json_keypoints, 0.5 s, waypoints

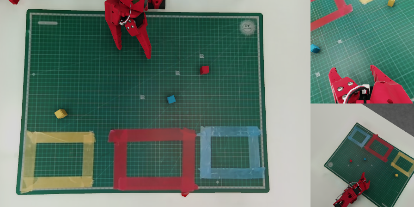R 149 -34 57, 54 -16 -83, -40 -91 -9, 62. Camera 291 23 420, -6 2 -100, -3 100 2
{"arm": {"points": [84.6, -15.8, 156.0, 165.9, 2.9, 60.5, 133.0, -71.8, 53.1]}}

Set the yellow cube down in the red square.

{"arm": {"points": [193.9, -120.1, 101.9, 295.1, -154.5, 41.2, 265.2, -199.0, 40.2]}}
